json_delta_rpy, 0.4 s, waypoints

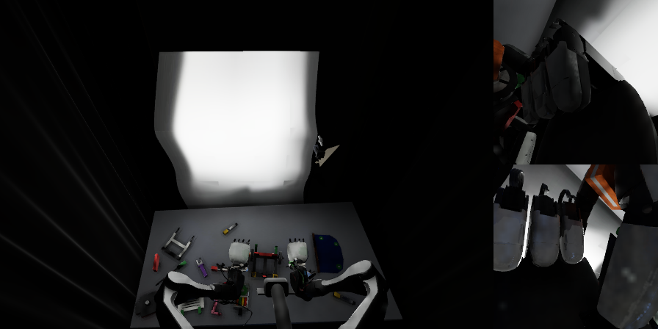R 445 -185 34, 42 19 -89, -90 15 -40, 15, tips 32 95 73, 33 53 78, 25 75 10, 40 75 -2, 55 74 -18. L 463 58 29, 29 -65 -70, 90 -7 43, 19, tips 35 -96 68, 35 -49 70, 16 -73 11, 31 -72 -4, 44 -72 -18. Camera -56 55 1193, 70 -2 -71, -4 -100 -2

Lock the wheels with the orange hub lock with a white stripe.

{"right": {"position": {"x": -12.2, "y": 8.5, "z": -3.9}, "rotation": {"roll": -0.2, "pitch": -1.2, "yaw": 0.9}, "grip": 0.00, "thumb": {"thumb_x": 0.0, "thumb_y": 0.9, "thumb_z": 0.2}, "index": {"index_x": 0.0, "index_y": -0.6, "index_z": 0.2}}, "left": {"position": {"x": -0.6, "y": 2.1, "z": -1.9}, "rotation": {"roll": 0.2, "pitch": 0.3, "yaw": 0.3}, "grip": 0.00, "thumb": {"thumb_x": -0.2, "thumb_y": -0.3, "thumb_z": 0.0}, "index": {"index_x": 0.0, "index_y": -0.1, "index_z": 0.0}}}
